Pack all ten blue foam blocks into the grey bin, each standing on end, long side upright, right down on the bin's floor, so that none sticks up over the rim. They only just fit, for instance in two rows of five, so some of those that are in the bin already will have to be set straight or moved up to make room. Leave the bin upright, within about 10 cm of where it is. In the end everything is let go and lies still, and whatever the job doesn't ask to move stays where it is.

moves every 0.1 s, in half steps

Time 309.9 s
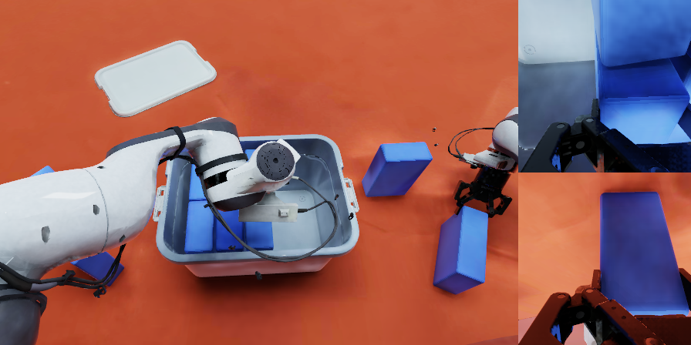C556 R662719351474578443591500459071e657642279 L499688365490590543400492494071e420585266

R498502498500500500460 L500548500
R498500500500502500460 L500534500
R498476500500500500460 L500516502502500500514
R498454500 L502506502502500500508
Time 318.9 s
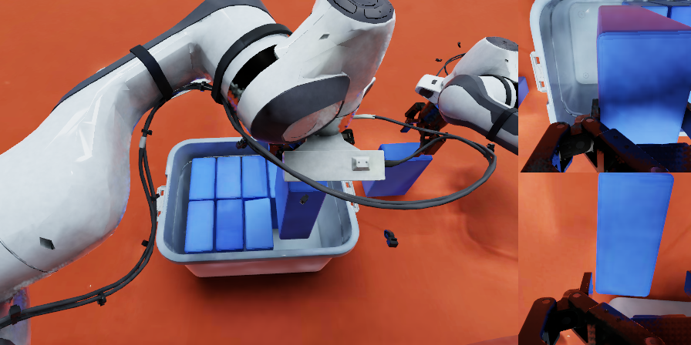C556 R612681394483599502511504401087e635603273 L521623336497599517400498495071e426585261

R539502515488518503500 L506496504
R514498507496508500500
R502500502
R498500502
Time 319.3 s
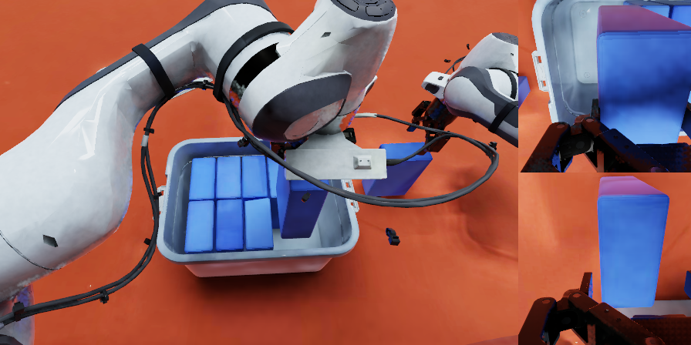C556 R616681396483599499505500400087e635606277 L521623336497599517400498495071e426586261

hold
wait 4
L500520502
L502542502
R496520500 L502568502
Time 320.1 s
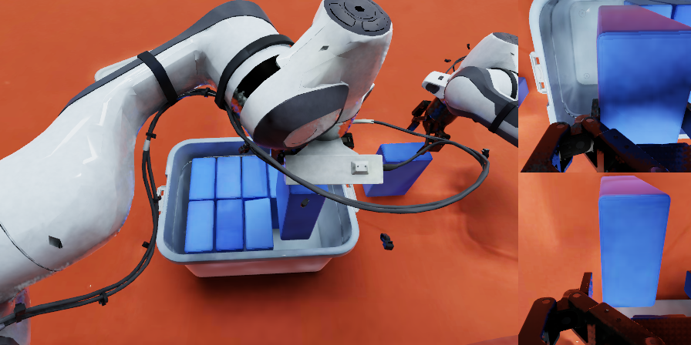C556 R616681396483598499505500400087e635606277 L522628336497598517400498495071e425585261

R494542500 L502576500
R494558500 L500578500
R498556502 L500578498
R498544500 L500586500500500500490
